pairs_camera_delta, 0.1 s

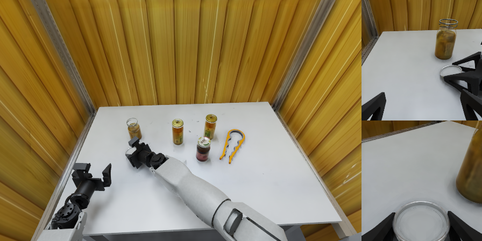R -242 153 882, -74 -14 66, 60 -57 56, 57. L -331 186 725, 5 -54 84, 100 3 -4, 85. Base. Camera 747, 0 -71 -70

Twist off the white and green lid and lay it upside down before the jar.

R: position x=+2 y=-2 z=+2 rotation rx=-0.1 ry=+0.2 rz=+0.4 grip=-2 | L: position x=+0 y=+0 z=+0 rotation rx=+0.0 ry=+0.1 rz=+0.1 grip=+1 | base forward=+0 left=+0 turn_left=+0.0
